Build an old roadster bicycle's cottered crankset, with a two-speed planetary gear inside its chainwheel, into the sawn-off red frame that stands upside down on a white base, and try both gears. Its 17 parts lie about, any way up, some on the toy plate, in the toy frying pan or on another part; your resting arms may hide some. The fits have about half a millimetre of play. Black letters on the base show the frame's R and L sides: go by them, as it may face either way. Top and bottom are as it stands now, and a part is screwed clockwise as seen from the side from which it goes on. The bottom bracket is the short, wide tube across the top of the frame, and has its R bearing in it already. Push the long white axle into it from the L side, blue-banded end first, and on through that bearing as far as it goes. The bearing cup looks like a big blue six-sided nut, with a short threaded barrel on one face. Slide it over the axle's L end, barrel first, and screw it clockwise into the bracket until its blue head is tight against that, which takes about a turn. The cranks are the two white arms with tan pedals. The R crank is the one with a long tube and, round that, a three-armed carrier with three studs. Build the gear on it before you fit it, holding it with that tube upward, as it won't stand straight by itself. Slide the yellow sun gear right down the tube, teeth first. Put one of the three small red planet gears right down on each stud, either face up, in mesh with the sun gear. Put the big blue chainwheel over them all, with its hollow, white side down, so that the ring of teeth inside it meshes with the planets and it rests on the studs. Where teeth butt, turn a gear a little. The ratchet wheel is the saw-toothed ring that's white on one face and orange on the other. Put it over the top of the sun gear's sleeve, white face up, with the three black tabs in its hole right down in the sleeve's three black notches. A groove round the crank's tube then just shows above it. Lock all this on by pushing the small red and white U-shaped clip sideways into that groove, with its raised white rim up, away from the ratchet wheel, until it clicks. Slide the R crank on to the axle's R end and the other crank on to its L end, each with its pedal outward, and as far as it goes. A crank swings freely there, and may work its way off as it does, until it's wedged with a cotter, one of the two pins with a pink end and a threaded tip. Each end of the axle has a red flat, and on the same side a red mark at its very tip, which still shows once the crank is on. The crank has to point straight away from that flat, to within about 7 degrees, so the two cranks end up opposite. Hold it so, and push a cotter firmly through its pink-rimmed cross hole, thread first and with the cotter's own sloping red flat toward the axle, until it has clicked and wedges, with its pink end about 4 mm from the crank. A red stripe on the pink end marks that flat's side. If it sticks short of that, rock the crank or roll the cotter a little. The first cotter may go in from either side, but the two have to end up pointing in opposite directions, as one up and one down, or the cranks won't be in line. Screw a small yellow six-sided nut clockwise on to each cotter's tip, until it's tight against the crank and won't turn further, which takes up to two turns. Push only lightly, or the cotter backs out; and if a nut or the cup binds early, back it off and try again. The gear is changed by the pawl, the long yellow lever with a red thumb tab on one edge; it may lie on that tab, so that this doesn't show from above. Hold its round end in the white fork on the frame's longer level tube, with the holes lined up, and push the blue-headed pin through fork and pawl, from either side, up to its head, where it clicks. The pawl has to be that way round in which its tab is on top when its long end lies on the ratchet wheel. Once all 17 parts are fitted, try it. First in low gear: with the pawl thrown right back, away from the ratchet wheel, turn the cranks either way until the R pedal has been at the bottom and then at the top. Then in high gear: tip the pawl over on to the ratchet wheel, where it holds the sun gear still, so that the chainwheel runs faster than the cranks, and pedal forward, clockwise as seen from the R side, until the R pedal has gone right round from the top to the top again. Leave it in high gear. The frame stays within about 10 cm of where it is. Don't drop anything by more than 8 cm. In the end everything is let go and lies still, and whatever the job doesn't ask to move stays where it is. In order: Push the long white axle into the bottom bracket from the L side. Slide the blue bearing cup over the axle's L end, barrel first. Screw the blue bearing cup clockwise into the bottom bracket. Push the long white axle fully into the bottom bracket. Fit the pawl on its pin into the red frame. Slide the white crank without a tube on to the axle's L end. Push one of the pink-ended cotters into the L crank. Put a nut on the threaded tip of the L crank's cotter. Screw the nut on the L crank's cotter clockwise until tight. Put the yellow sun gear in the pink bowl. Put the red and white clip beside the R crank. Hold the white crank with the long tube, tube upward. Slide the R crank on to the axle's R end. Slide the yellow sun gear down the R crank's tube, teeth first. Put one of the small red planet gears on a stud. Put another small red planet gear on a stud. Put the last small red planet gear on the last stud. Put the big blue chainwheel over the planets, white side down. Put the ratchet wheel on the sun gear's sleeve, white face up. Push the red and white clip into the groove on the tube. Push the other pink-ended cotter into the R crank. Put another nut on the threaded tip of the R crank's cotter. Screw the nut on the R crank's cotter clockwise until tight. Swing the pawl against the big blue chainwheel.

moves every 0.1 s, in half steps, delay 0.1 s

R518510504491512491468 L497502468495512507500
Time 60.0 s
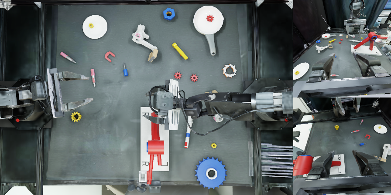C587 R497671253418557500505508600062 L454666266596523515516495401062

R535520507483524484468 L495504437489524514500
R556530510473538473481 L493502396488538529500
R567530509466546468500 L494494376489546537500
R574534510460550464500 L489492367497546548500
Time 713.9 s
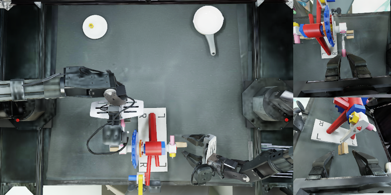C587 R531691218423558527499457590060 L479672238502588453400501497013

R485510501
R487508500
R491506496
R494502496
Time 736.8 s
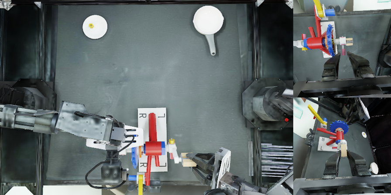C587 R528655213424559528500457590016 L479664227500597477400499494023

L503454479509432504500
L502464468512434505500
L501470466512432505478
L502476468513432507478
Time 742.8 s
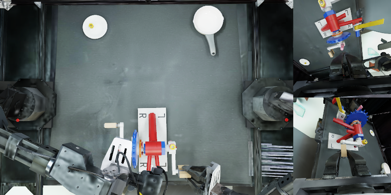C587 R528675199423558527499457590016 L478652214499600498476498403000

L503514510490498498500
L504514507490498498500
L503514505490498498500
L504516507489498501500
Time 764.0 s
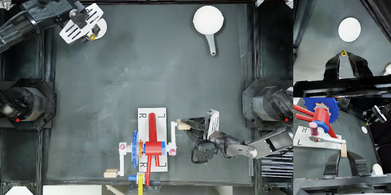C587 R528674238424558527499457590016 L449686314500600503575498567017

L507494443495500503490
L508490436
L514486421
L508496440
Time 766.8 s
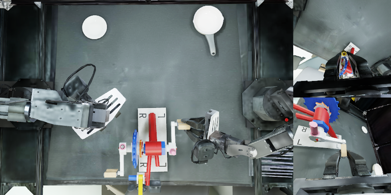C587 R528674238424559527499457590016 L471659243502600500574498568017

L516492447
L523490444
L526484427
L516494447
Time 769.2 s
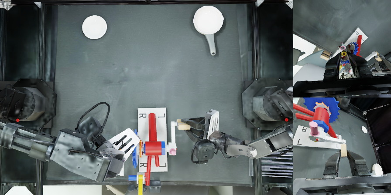C587 R528674238424559527499457590016 L479661219502600500574499567017

L497506499
hold
hold
hold
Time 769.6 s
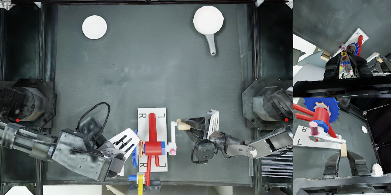C587 R528674238424559527499457590016 L479662219501600500574500567017

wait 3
L500504500
L500506500
L500508500
L500510500
L500510500
L502510499
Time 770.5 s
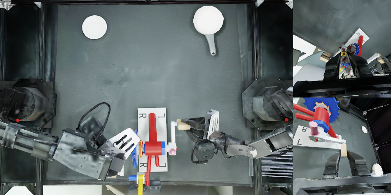C587 R528674238424559527499457590016 L479664219501600500574500567017

L500506500
hold
hold
hold
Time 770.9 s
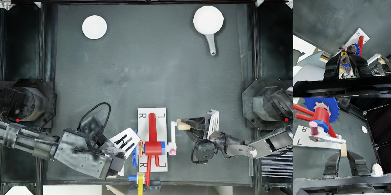C587 R528674238424559527499457590016 L479665219501600500574500567017

hold
L499502498
L499504498
L501504497
L502504499
L499504498
L499504498
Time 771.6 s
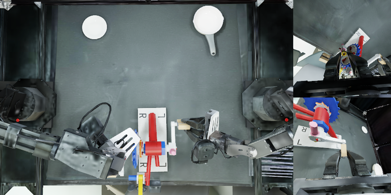C587 R528674238424559527499457590016 L479665219501600500574500567017

L499504498
hold
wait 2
L499500498500542500490
L498500496500586500490
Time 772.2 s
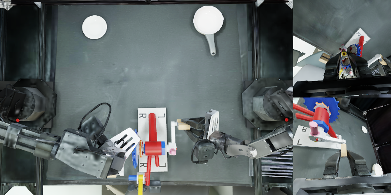C587 R528674238424559527499457590016 L479666219501600500577500564017

L498502496501610502490
L501500497500614500490
L504500498500614500490
L503500496500614500490
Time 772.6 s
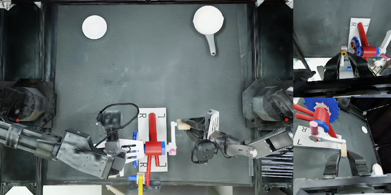C587 R528674238424559527499457590016 L478666219501600500600499501017

L504502500501614502490
L504502498501616502490
L504502498500614500490
L504502494498616501490
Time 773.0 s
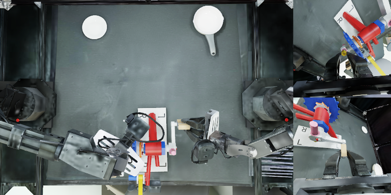C587 R528674238424559527499457590016 L478666219500600500574500433017

L504502496500616500490
L505500497500614500490
L505500497500616500490
L504500496500616500490
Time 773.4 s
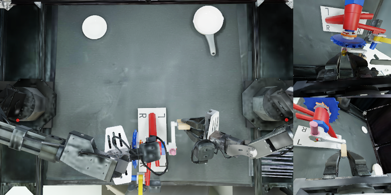C587 R528674238424559527499457590016 L478666220500600500508500400017

L506502495500616500490
L505500497500616500490
L505498497500614500490
L504498496497614499490
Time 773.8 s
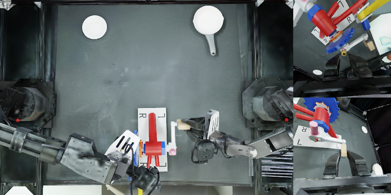C587 R528674238424559527499457590016 L478667220499600500437500422017

L503500496497614499490
L503498496497616499490
L501496497499616498490
L501496497497614499490
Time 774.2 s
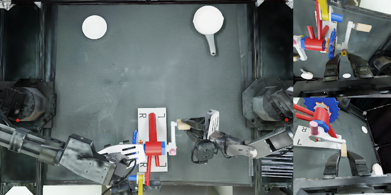C587 R528674238424559527499457590016 L479667220499600501401499487017

L503494496497614499490
L500494496497614499490
L501494497497614499490
L500496496497614499490
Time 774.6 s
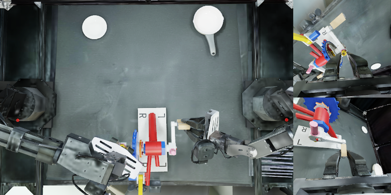C587 R528674238424559527499457590016 L479668220499600501419499558017

L498496496497614499490
L498494496497614499490
L498494496498614501490
L498494496498614501490
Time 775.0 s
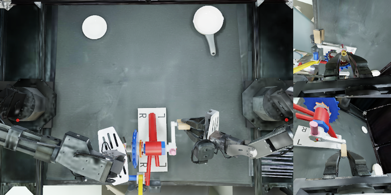C587 R528674238424559527499457590016 L479668219500600501480499598017

L498496496498572501490
L497494499497528499490
L499494498
L499494498
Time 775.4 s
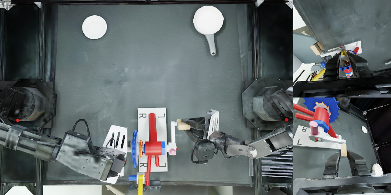C587 R528674238424559527499457590016 L479668219500600501520499598017

L498494496
L498494496
L499494498
L499494498
L497496499
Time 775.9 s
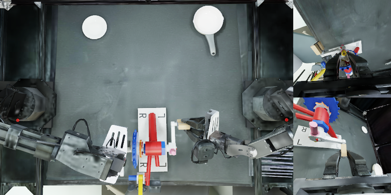C587 R528674238424559527499457590016 L479667219501600500521500598017

hold
hold
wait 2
L501500502501500502514
L503498501500500500512
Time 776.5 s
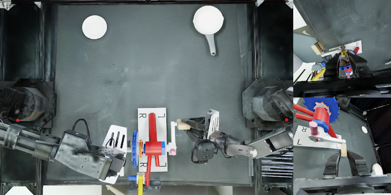C587 R528674238424559527499457590016 L479667219501600500521500598018

L503496501500450500510
L505490502501400497500
L505486502501372497500
L506482499501368497500
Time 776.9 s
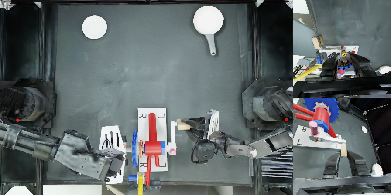C587 R528674238424559527499457590016 L478667219499600500480500598028

L510484497500368496500
L510490497502368495500
L511494495501366497500
L512498496501366497500
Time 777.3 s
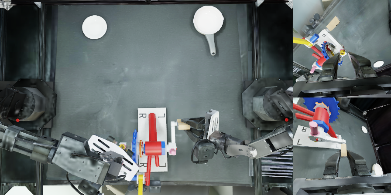C587 R528674238424559527499457590016 L478665220499600500412499548028

L513502498501366497500
L513502496501368497500
L513500496501368497500
L514500497501366497500
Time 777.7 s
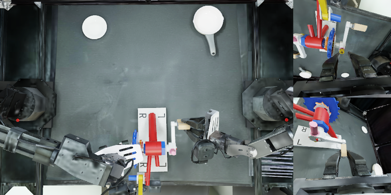C587 R528674238424559527499457590016 L477665219499600500407499464028

L516500496502366495500
L516500501502366495500
L517500503502366495500
L518502504501366497500
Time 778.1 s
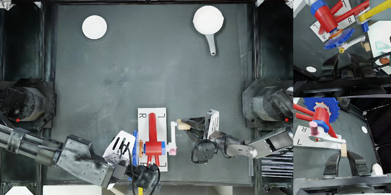C587 R528674238424559527499457590016 L476665218498600500466499406028

L519500506503364496500
L520500508503364496500
L517500507503364496500
L517502507503364496500
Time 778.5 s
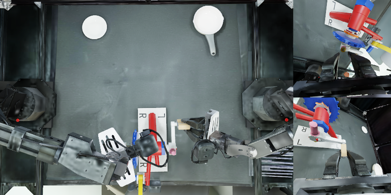C587 R528674238424559527499457590016 L477665218498600499550500414028

L517506507502364495500
L513510509503364496500
L510510511503364496500
L508512512503364496500
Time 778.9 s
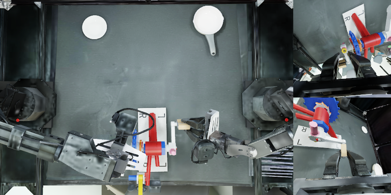C587 R528674238424559527499457590016 L478665217499600499599501483028

L508508512503416496500
L507506510502466499500
L507504510502492499500
L505504511
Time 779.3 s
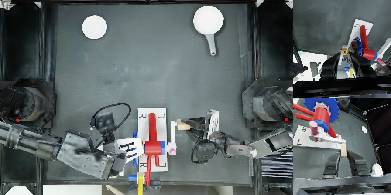C587 R528674238424559527499457590016 L478666217500600499596501529028

L507502510
L507502510
L506502508
L504502504
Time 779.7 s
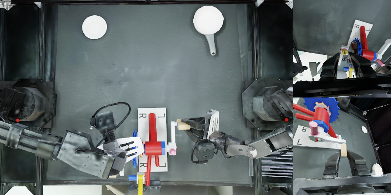C587 R528674238424559527499457590016 L478666218500600499595500530028

L502502504
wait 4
L499502498
L498504496
L500502496502500499472
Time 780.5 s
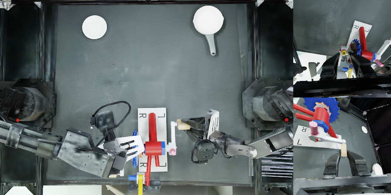C587 R528674238424559527499457590016 L479666219500600499595500531028

L498502496502500499472
L498502496500502500483
L498502496500502500484
L497502495500502500484
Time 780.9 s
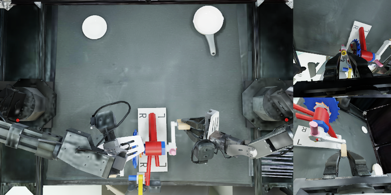C587 R528674238424559527499457590016 L479667219501600500595499531018

L498502496
hold
hold
hold
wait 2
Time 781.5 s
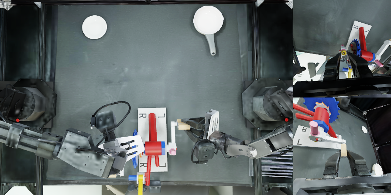C587 R528674238424559527499457590016 L479667219501600500595499531018

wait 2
L499498498500544500490
L499500498500586500490
L500500500501608502490
L502502499501612502490
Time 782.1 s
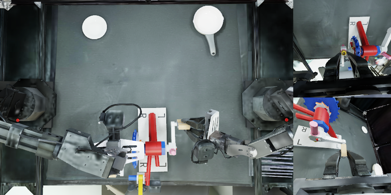C587 R528674238424559527499457590016 L479667219501600500600499496018

L504500498501612502490
L504500498501612502490
L504500500501612502490
L505500497500614500490
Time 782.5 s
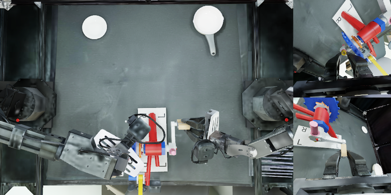C587 R528674238424559527499457590016 L478667219501600500571499430018

L505498497500614500490
L505498497500612500490
L504500498500612500490
L505500497500612500490
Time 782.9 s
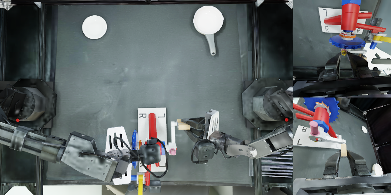C587 R528674238424559527499457590016 L478667219500600500504500400018

L505500497500614500490
L505500497500614500490
L505502497500614500490
L503502496500614500490
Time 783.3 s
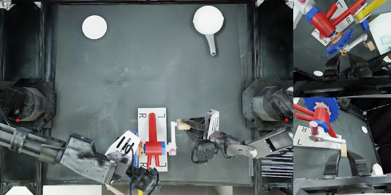C587 R528674238424559527499457590016 L478667219500600500435500424018

L504502498500614500490
L504502498500614500490
L502502499500612500490
L502504499500612500490
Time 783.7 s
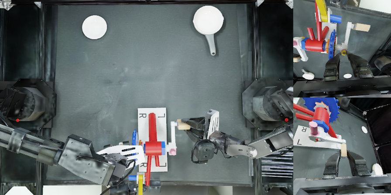C587 R528674238424559527499457590016 L479667219500600500401500489017

L501502497500614500490
L502504499500614500490
L501504497500614500490
L501502497500612500490
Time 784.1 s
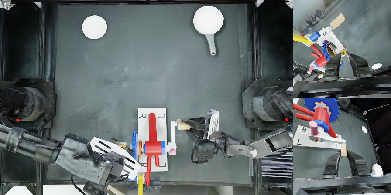C587 R528674238424559527499457590016 L479667219501600501419500559017

L499502498498612501490
L500502500499614503490
L499504498499614503490
L499504498499614503490
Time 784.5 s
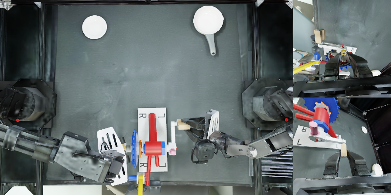C587 R528674238424558527499457590016 L479667219501600501481500598018

L500504500498570501490
L500502500500526500490
hold
hold
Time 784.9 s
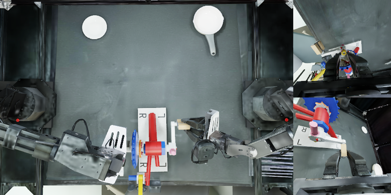C587 R528674238424558527499457590016 L479668219501600500520500598018

hold
L500500500500502500514
L500500500500502500512
L501496502500454500509
L500492500498410501500
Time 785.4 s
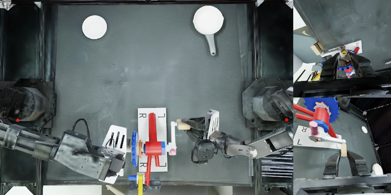C587 R528674238424559527499457590016 L479668219501600500517499599028

L500488500498384501500
L503484496499380498500
L505486497499378498500
L505490497498380496500
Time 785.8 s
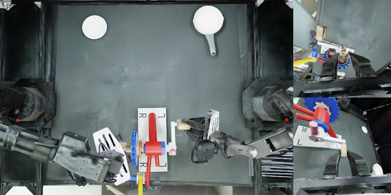C587 R528674238424559527499457590016 L478667219500600501449499586028

L507492496498380496500
L509492496498378496500
L509494496498378496500
L509494496499378498500
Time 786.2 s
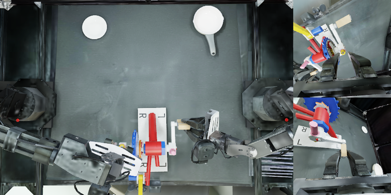C587 R528674238424559527499457590016 L478667220500600501403500525028

L509492496498380496500
L509492496498380496500
L511496495498378496500
L512500496498378496500
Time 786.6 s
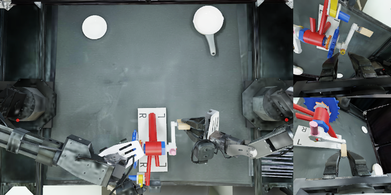C587 R528674238424559527499457590016 L477667219499600501414500449028

L512502496498378496500
L512502501500378496500
L512498501500422496500
L512498501498468496500
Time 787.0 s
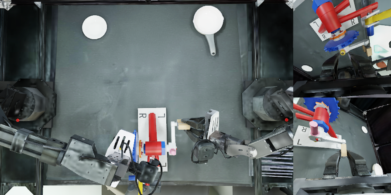C587 R528674238424559527499457590016 L477668218499600501470500405028

L512496501498492496500
L513494503498496496500
L511496504
L511494504
L511494504
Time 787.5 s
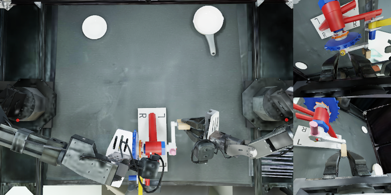C587 R528674238424559527499457590016 L478668218499600501477500403028

L507496501
L505498502
hold
hold
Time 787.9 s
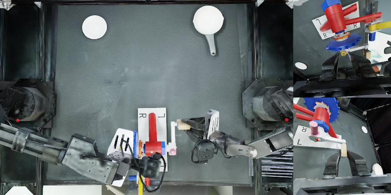C587 R528674238424559527499457590016 L479668219500600500478500402028

hold
hold
L499498498500500500472
L499500498500500500472
L498500496500500500483
